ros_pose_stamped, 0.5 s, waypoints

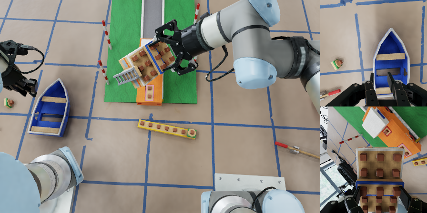R 400 -25 313, 6 72 -70, -62 -52 -58, 77. L 346 423 136, -1 -4 -100, -8 -100 4, 33. Camera -4 -44 900, 39 1 -92, 5 -100 1
right_pose: {position: {x: 0.3995, y: -0.0255, z: 0.3131}, orientation: {x: -0.865, y: 0.316, z: 0.104, w: 0.375}}
right_gripper: {position: 0.0773}
left_pose: {position: {x: 0.3459, y: 0.4226, z: 0.1359}, orientation: {x: 0.999, y: -0.040, z: -0.006, w: 0.022}}
left_gripper: {position: 0.0328}

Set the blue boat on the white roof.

right_pose: {position: {x: 0.3934, y: -0.0372, z: 0.3014}, orientation: {x: -0.916, y: 0.256, z: 0.102, w: 0.293}}
right_gripper: {position: 0.0379}
left_pose: {position: {x: 0.3408, y: 0.4337, z: 0.1027}, orientation: {x: 0.999, y: -0.050, z: -0.002, w: 0.003}}
left_gripper: {position: 0.0333}
